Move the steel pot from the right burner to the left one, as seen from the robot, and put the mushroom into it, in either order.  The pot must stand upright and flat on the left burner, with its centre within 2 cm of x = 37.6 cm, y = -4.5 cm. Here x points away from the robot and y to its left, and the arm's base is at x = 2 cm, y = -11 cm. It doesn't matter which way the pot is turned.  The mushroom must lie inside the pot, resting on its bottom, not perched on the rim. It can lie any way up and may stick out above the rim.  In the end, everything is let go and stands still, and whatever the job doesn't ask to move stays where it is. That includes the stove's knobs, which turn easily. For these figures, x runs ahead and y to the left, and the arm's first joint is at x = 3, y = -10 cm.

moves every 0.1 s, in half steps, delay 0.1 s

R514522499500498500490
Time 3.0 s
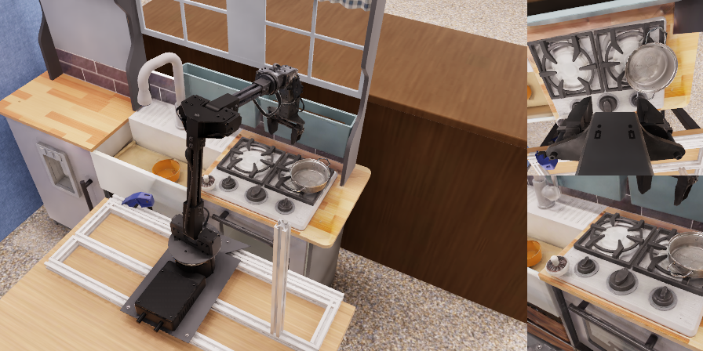C545 R513693477500600499419500559056

R527542497501494499490
R527558497500494500485
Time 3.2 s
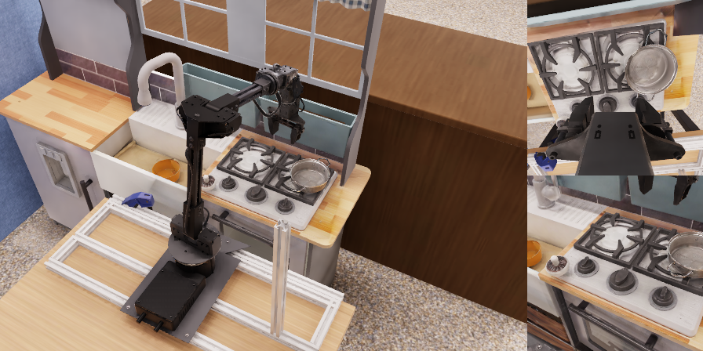C545 R514694478501600500418500557050

R518562492497496503489
R512552492497496503494
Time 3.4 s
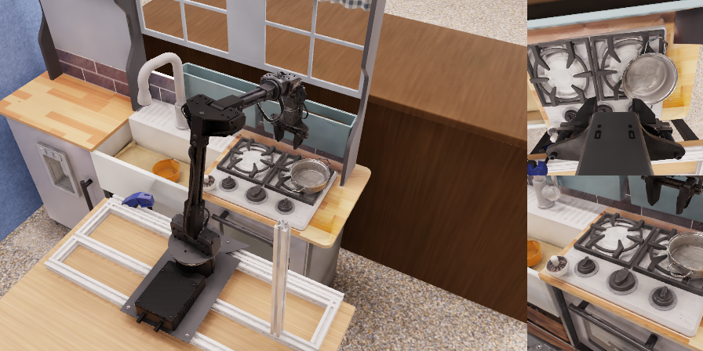C545 R516699478501600500417501556041

R510540495
R507532495
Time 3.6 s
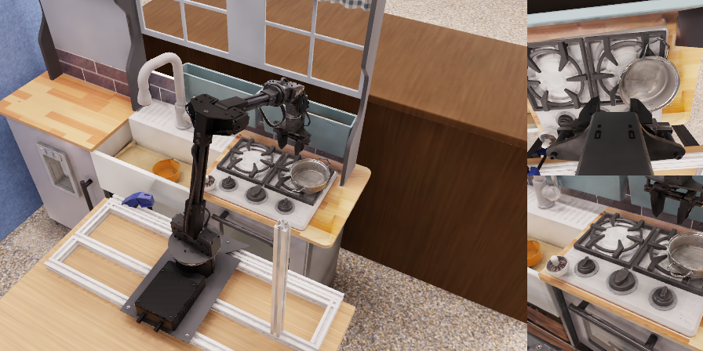C545 R518704477501600500416501555038

R504528496
R503524494499496501500
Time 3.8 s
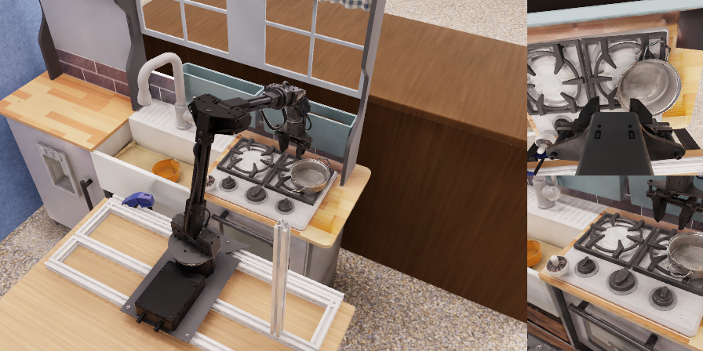C545 R518706477501600500416501555038

R498522496
R498520496
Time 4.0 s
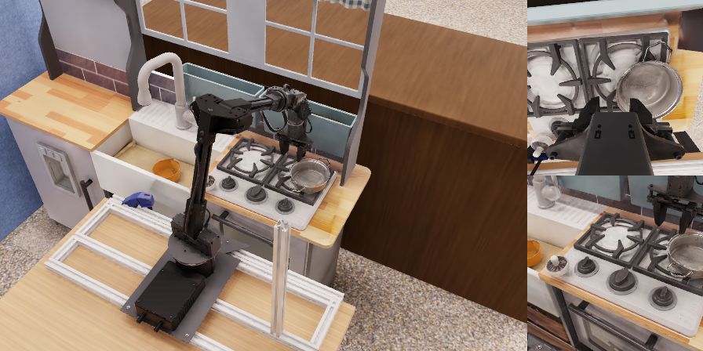C545 R519708477501600500416501554038

R498520496
R500518497500496500500
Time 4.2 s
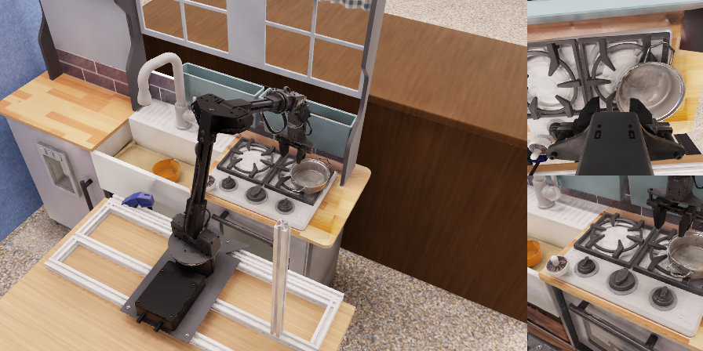C545 R519710477501600500415501553038

R498514496
R500508497
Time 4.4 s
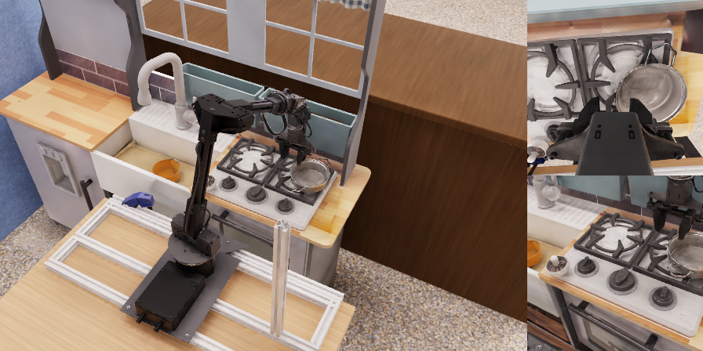C545 R519711477501600500415501553038

R499504499
R500504497
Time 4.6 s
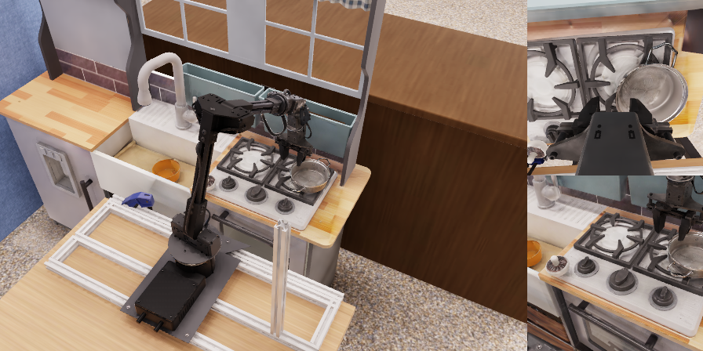C545 R519712477501600500415501552038

R499504499
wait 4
R498502496
hold
hold
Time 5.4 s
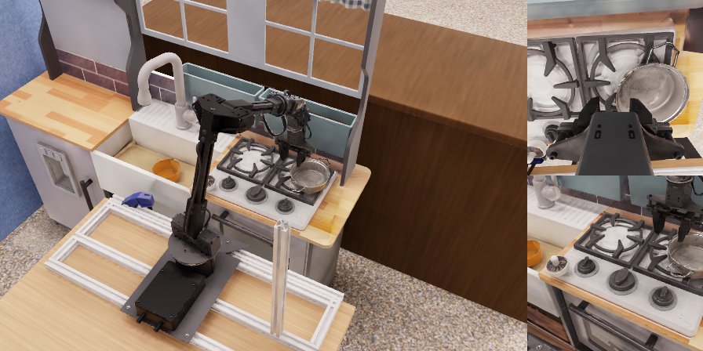C545 R519712477501600499414501552038

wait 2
R503520500
R501538501
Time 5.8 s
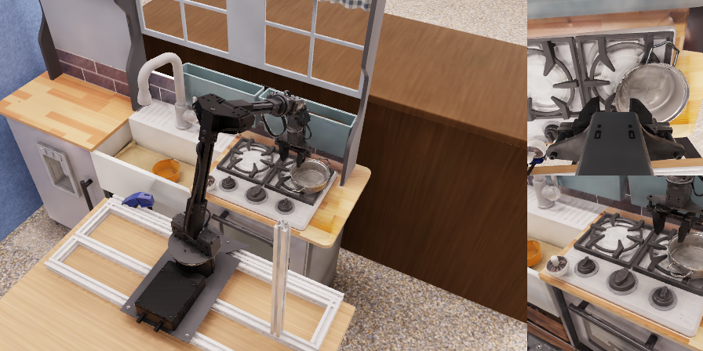C545 R519712477501600500414501552038

R501548499
R500548497
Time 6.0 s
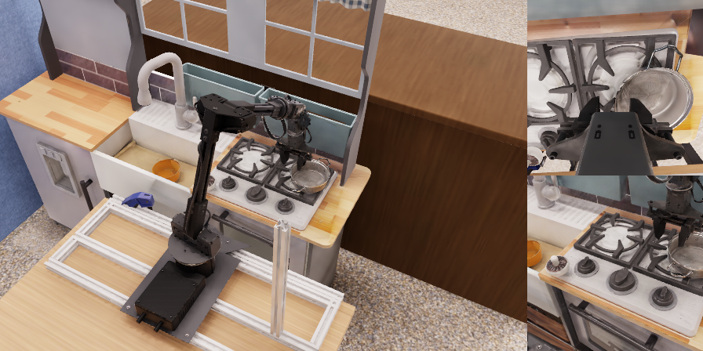C545 R519716477502600500414502552038

R500532497
R500518497
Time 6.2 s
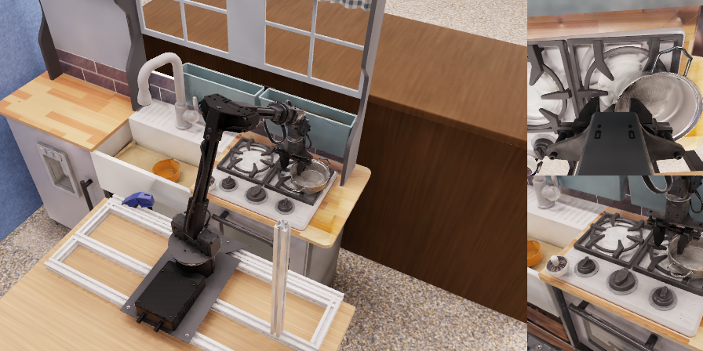C545 R519720477502600500414502551038

R500506500500500500462
R500502500499500501462
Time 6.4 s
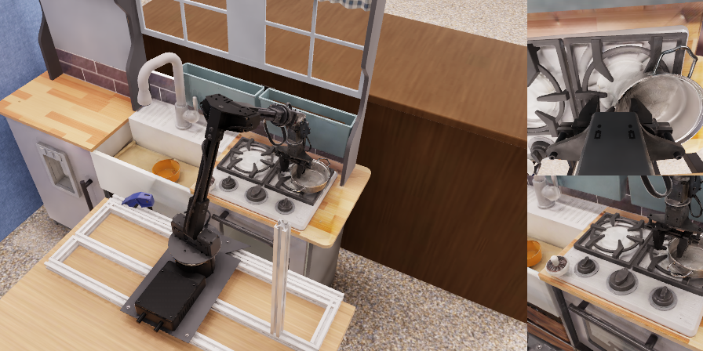C545 R519722477502600499414502551031

R500502500499500501476
R499502499499500501491
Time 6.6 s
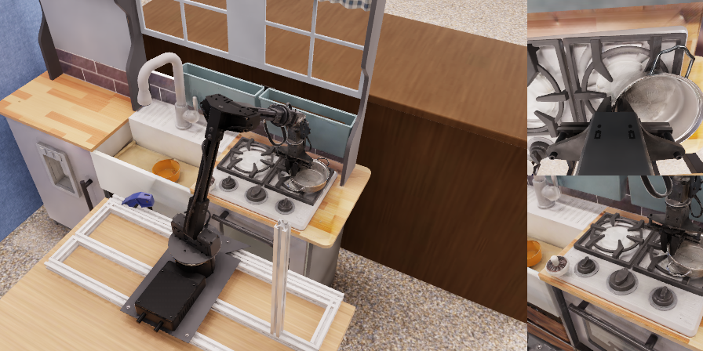C545 R520721477502600499414502551009

R500502500500500500492
R500502500500500500492
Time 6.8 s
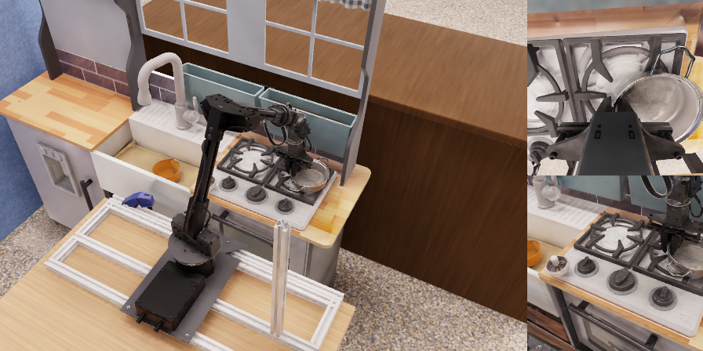C545 R520721477502600500414502551009

R500482500
R500462500
R500444503
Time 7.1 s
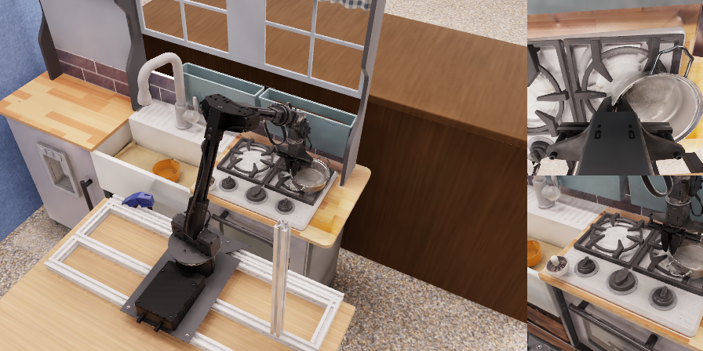C545 R520721476502600499414502551008

R499434504
R505446510
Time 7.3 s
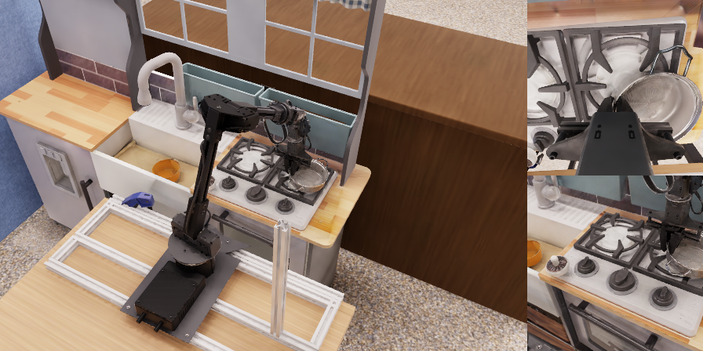C545 R519718475499600496414501552008

R503470508
R500488506
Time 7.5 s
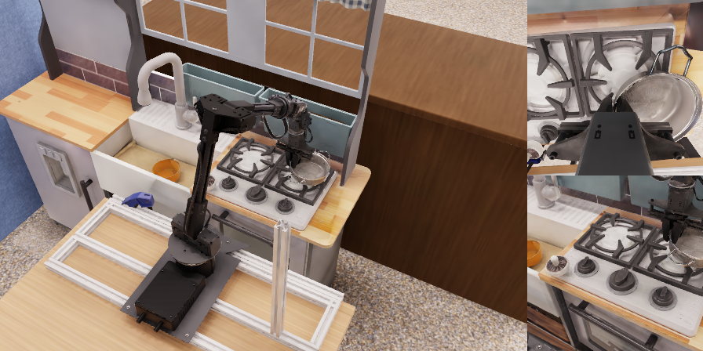C545 R519714475500600498414502552008

R502488507
R500488506
R500488506
R500488506
R502490504
R500488506
R503490506
R502492504
R502490504
R500492506
R500492506
R500492503
R500492503
R502492504
R502492504
R500492506
R500492503
R500494503
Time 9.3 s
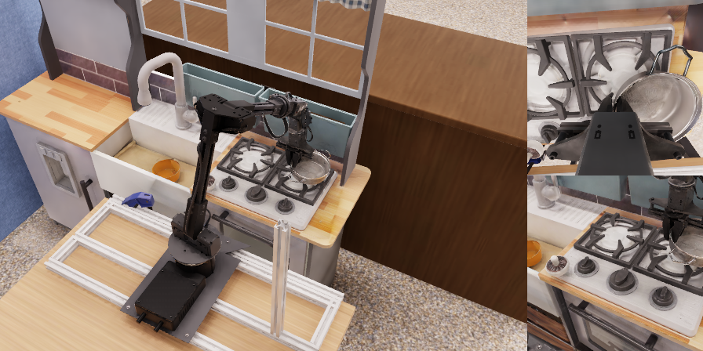C545 R519713476501600498414502552008

R500494503
R500496503
R501496501
R501494501
R501494501
R502494504
R500496503
R500494503
R501494501
R501496501
R481494515
R460494529
R444494538
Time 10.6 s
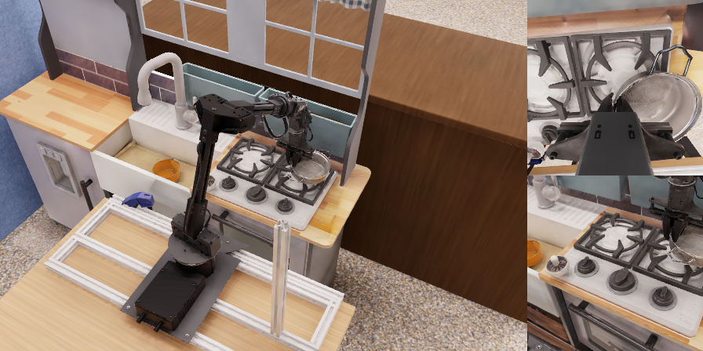C545 R519713476501600498415502553008

R431494545
R435496541
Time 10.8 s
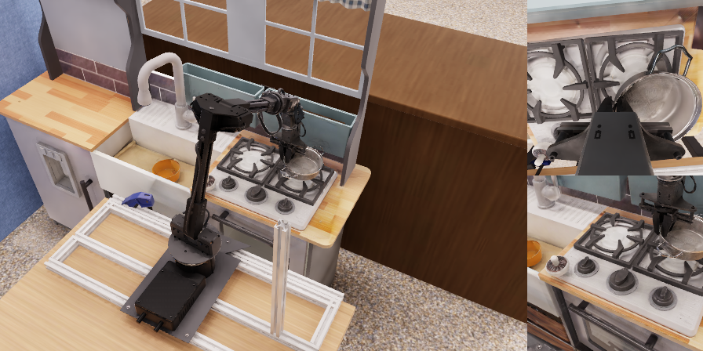C545 R514712480501600499416502554008

R434498540
R431496543
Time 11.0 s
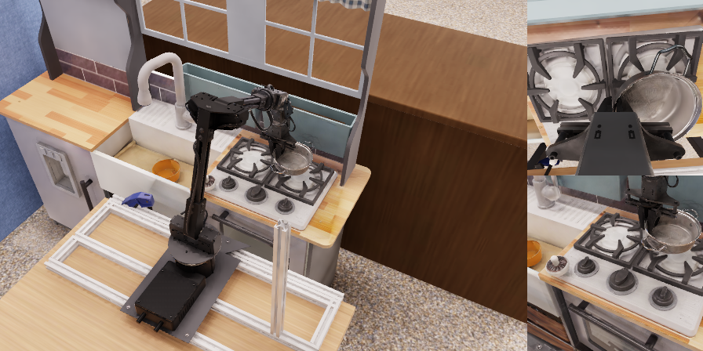C545 R508712483501600499416502554008

R432496544
R431498545
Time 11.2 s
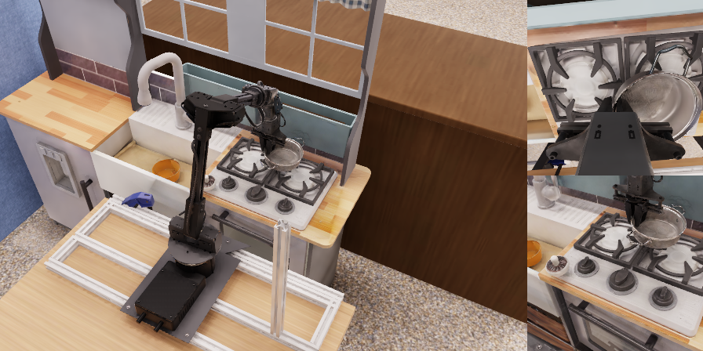C545 R502711487502600499416502554008

R430502544
R431504543
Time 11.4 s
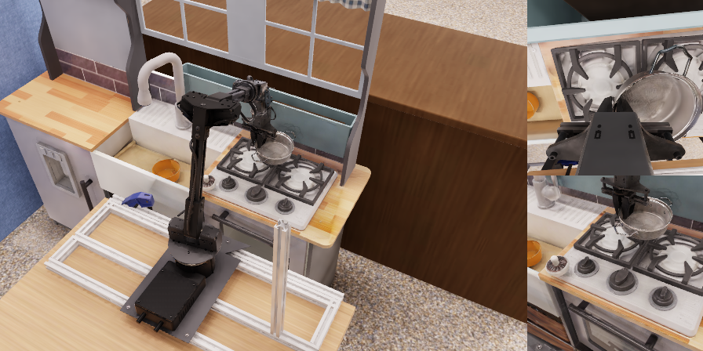C545 R497710492502600501416502554008

R443520532
R456530525
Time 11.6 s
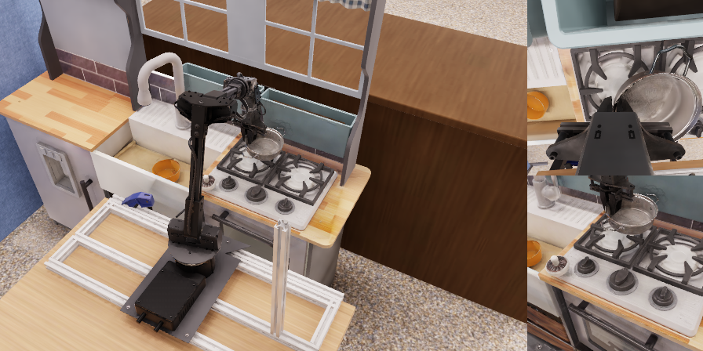C545 R491711495502600500415502553008

R467532518
R474528517
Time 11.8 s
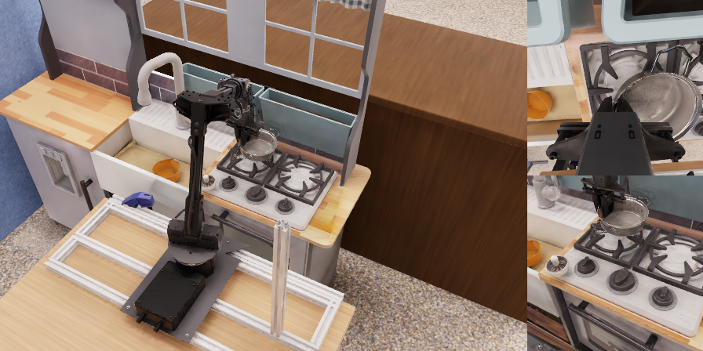C545 R487714496502600498415502553008

R484518512
R490516507
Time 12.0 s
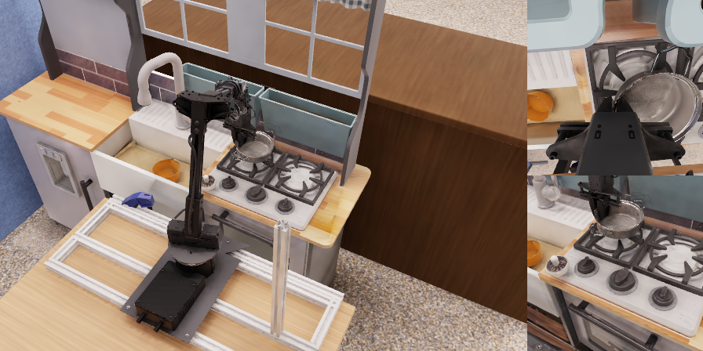C545 R486716497502600498415503552008

R495516506
R494520503
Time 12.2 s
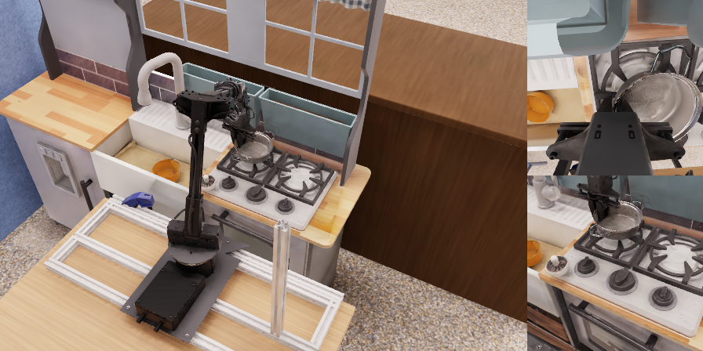C545 R485717498502600499415502552008

R494520503
R493520502
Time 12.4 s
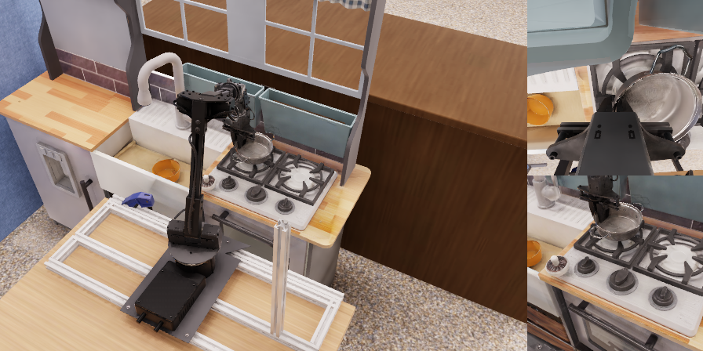C545 R485718499502600499415502552008

R494514500
R494514500
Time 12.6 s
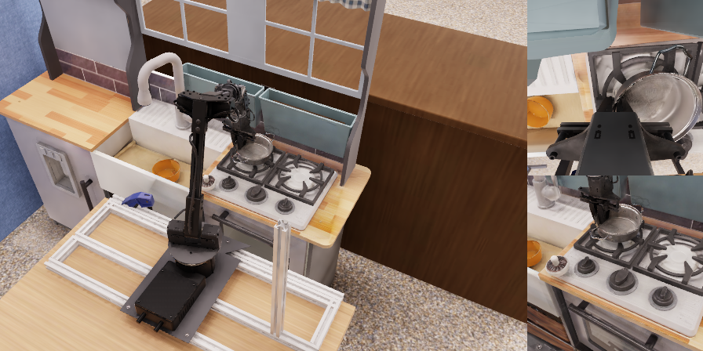C545 R485719499502600500415502552008

R494514500
R493512499499500501525
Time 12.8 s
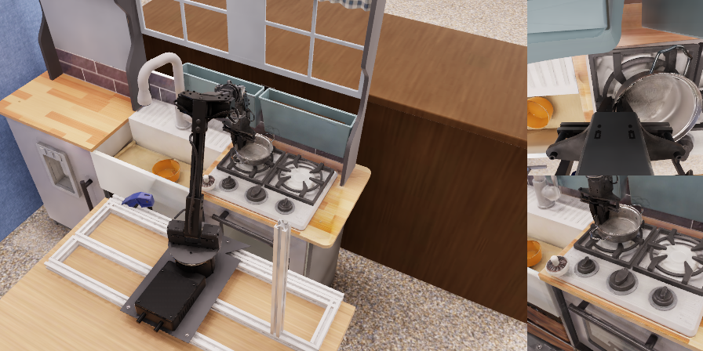C545 R485720499502600500415502552008

R493510499499500501525
R496508499499502501519
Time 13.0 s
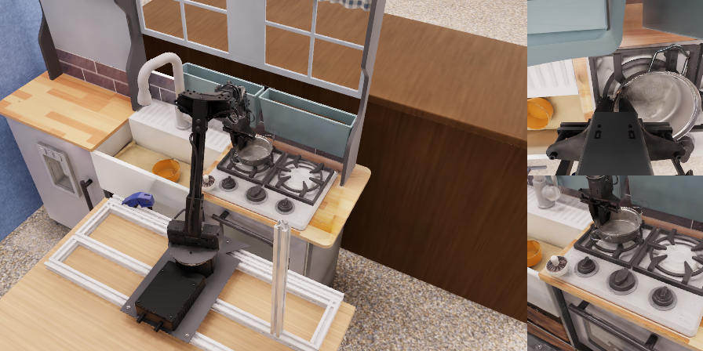C545 R485720499502600500415502552020

R494508497
R494508497
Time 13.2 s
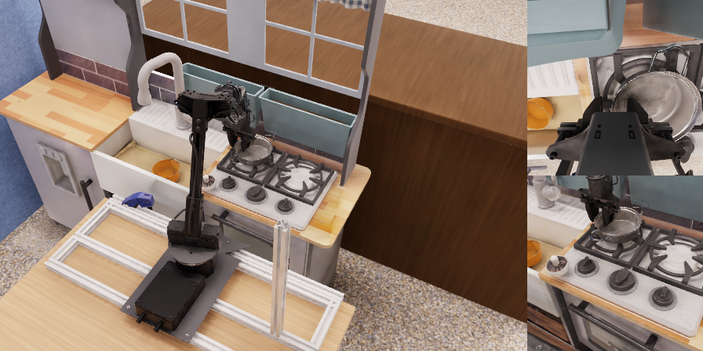C545 R485720499502600500415502552031

R494508497
R494510497
R494508497
R496508499
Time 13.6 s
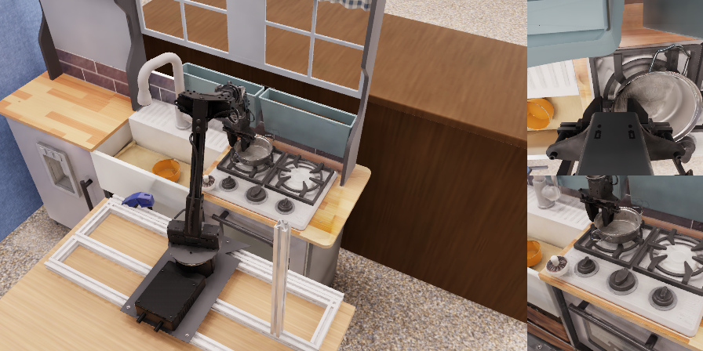C545 R485720499502600500415502553031

R496506499
R496506499
R496504499
R496504499
R496504499
R496504499
R496504499
R497504500
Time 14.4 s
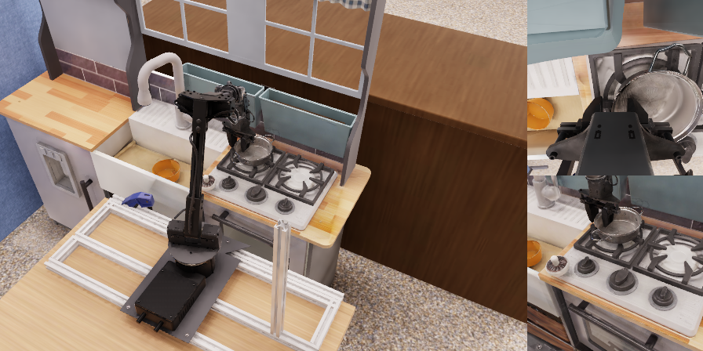C545 R485721499502600500415502553031

R499504499
hold
R499504499
hold
R499476499
R500452500
R491428483500498500500
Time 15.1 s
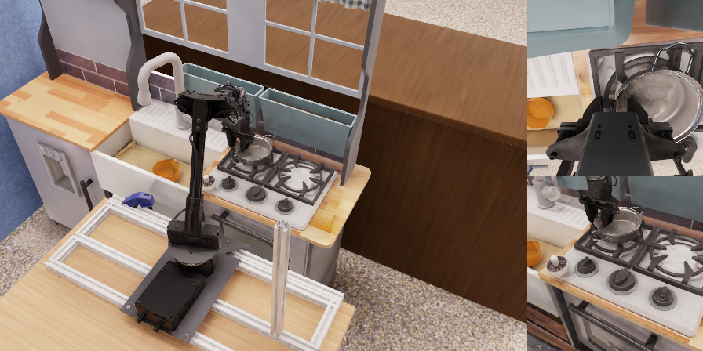C545 R484720499501600498415502553031

R485410472
R473432456507496498500
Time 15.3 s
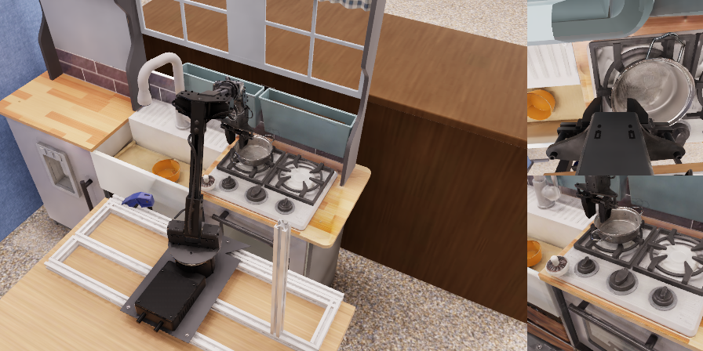C545 R483714497501600498415502552031

R466470439504496498500
R466488439
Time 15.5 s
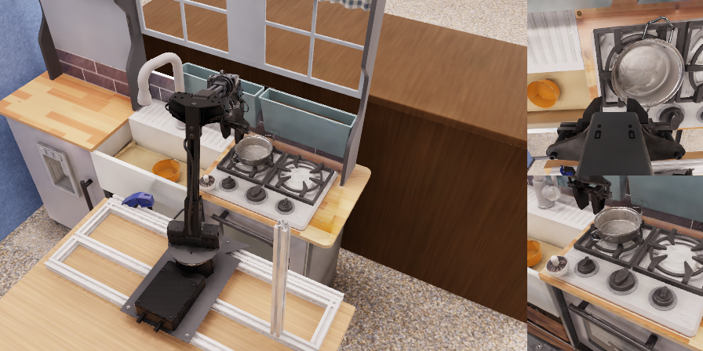C545 R480709492501600498415502552031

R466488442503494500500
R466490439503494500500
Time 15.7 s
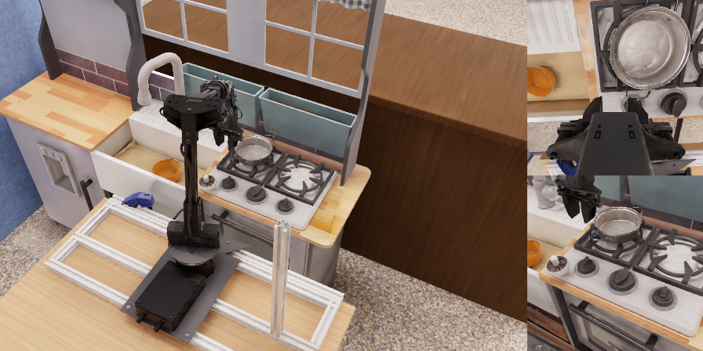C545 R477709486501600497414502551031

R468490440503496497500
R471498449
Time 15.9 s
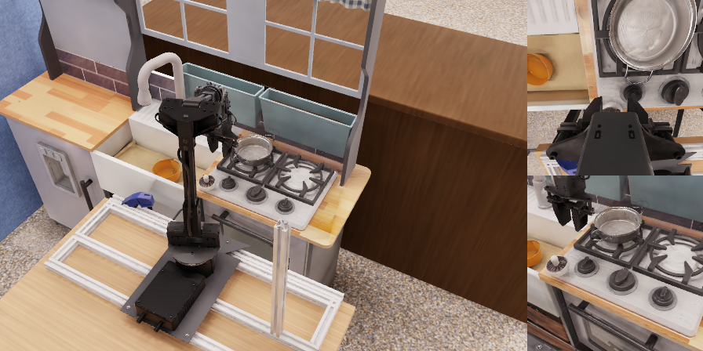C545 R474709479501600497414502550031

R477506460504494498500
R482508467
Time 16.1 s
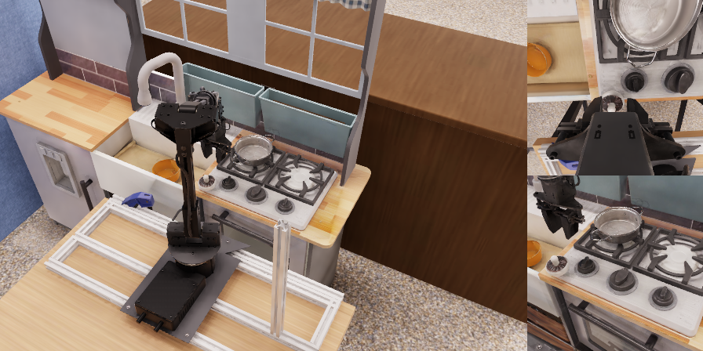C545 R471709475501600498413502550031

R485508472
R488504478
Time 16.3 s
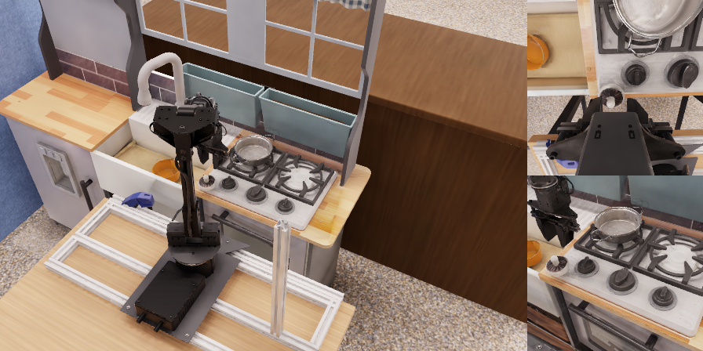C545 R469711472501600498413502549031

R494508489
R498508496503496500500
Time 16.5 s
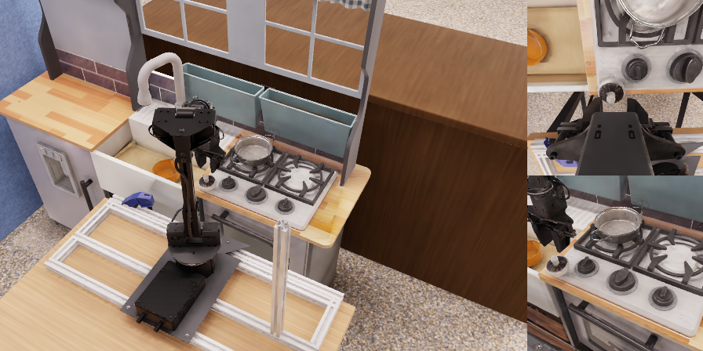C545 R468712470501600498413501549031

R500510497
R500512497
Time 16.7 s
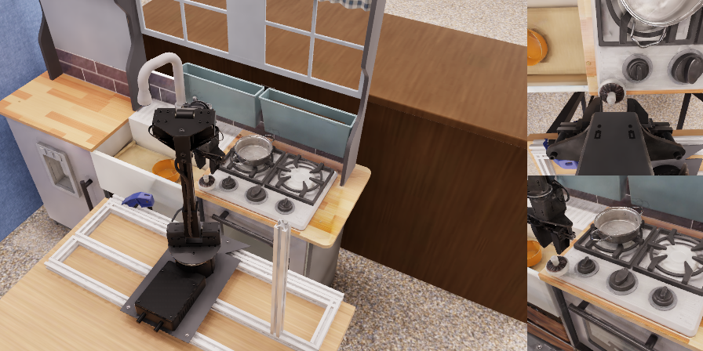C545 R468712470501600499412501548031

R503514497
R500514497
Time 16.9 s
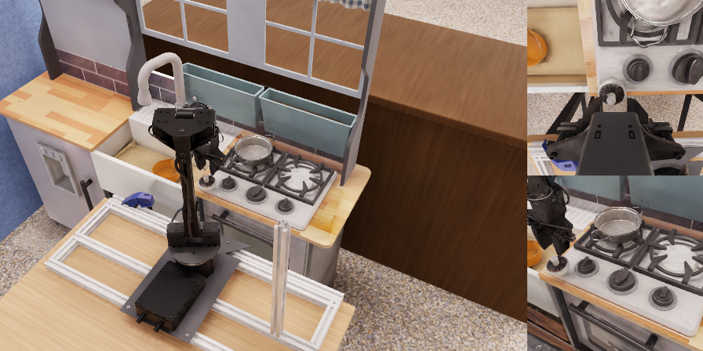C545 R468713470501600501412500548031

R500510497
R501504499
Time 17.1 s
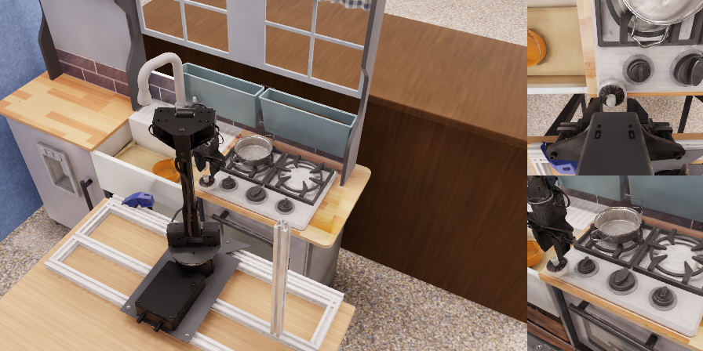C545 R467714469501600501412500548031

hold
hold
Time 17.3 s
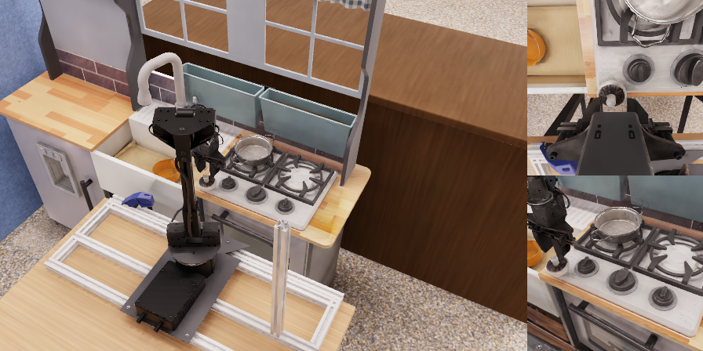C545 R467715469501600500412501548031

R499514499
R496528499
R493534496
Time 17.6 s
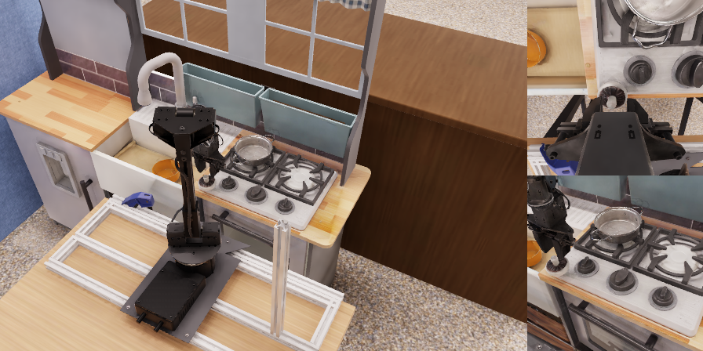C545 R467716470501600501412500548031

R493534496
R494524497
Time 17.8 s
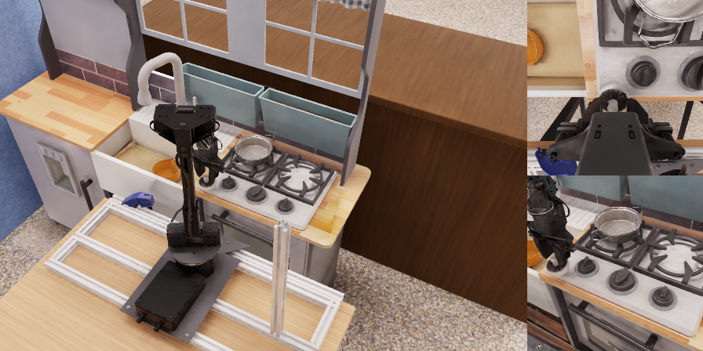C545 R467719470501600501412500547031

R498514496
R500506497499498499469
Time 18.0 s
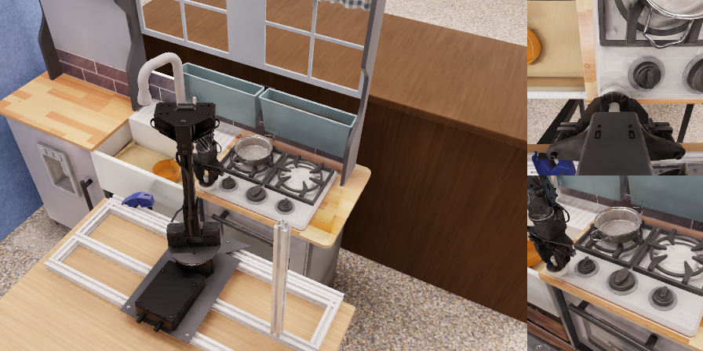C545 R466721469501600501411501546031

R500502500499498499469
R500502500500500500482
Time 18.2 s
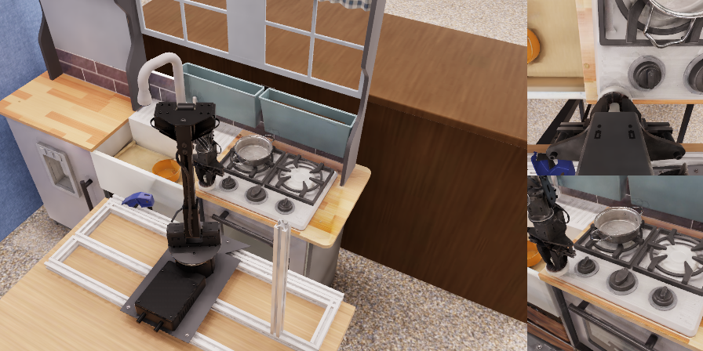C545 R466722469501600500411501546015

R499502499500500500488
R500500500500500500488
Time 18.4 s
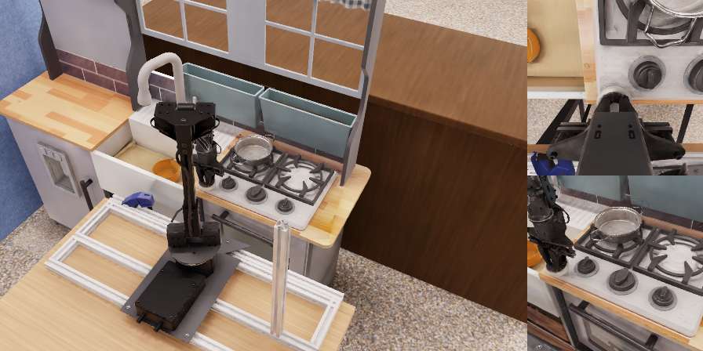C545 R466722469501600500411501546013

R501500499500500500488
R501470499
R500440500
R500410503
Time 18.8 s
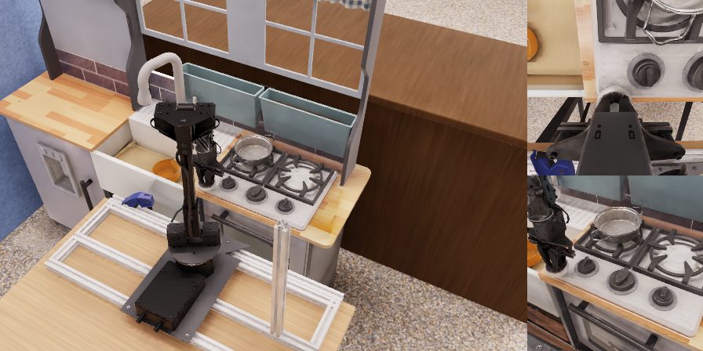C545 R466720468501600498411502546013

R500394511506500500490
R500430511507500498490
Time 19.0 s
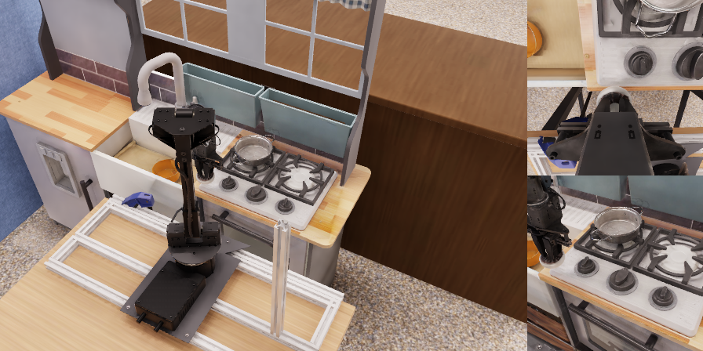C545 R466712468501600496412502547013

R502470510508500500490
R500492503
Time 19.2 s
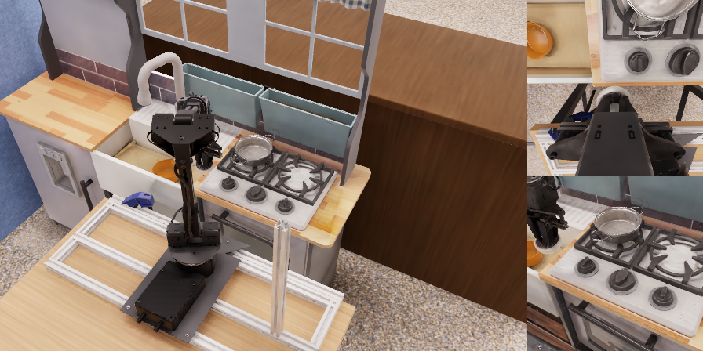C545 R466706469500600498412501547013

R500492503
R503492503
R503492503
R503492503
R503492503
R503492503
R503492503
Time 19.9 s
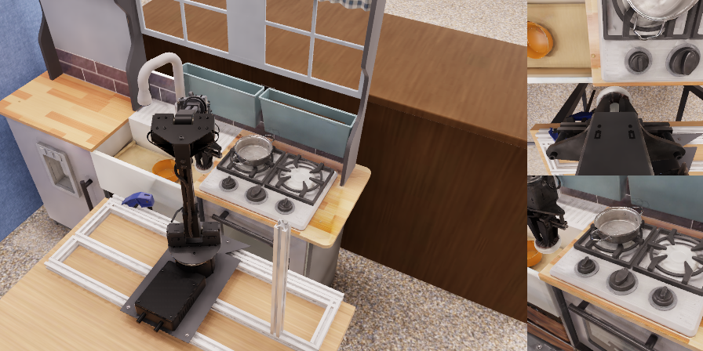C545 R466706469500600499412501547013

R501494501
R501496501
